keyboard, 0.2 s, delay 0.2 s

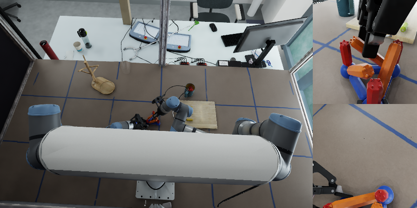R 5 1415 588, -37 93 7, 73 24 64, 39. L -61 1469 546, 68 63 36, 46 0 -89, 34. Camera 1489, 1 90 44, 100 -1 0

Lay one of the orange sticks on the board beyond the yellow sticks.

R> x3 L> s1 x34
